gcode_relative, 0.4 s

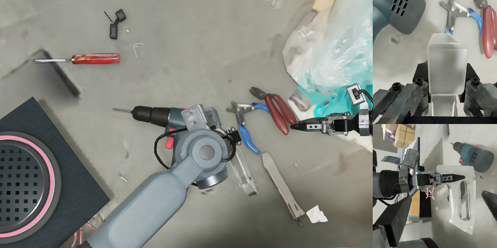R 324 -224 241, 31 88 -36, 20 -43 -88, 83. L 356 -88 129, 21 -31 -93, 7 -94 33, 22. Camera 141 76 1336, 22 -7 -97, -28 -96 0

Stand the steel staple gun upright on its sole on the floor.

T1 G91 G1 X-1.5 Y-9.5 Z7.3 A0.0 B0.0 C0.0 S83.7
T2 G91 G1 X-36.1 Y-17.1 Z-23.0 A7.9 B2.8 C-1.8 S0.0
